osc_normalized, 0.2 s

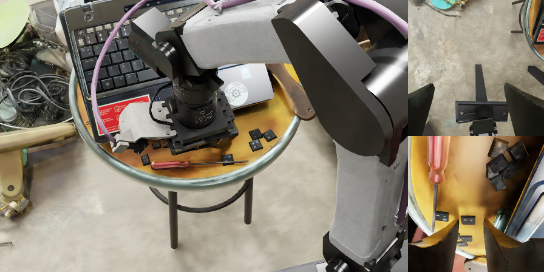R 262 -112 15, -1 -1 -100, 99 10 -1, 30. L 277 280 317, 47 2 -88, 3 -100 0, 87. Camera -120 4 713, 48 -12 -87, -23 -97 0

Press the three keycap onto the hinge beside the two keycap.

[-0.003, -0.001, -0.005, -0.005, -0.004, 0.000, 0.57, 0.000, 0.000, 0.000, 0.000, 0.000, 0.000, -1.00]
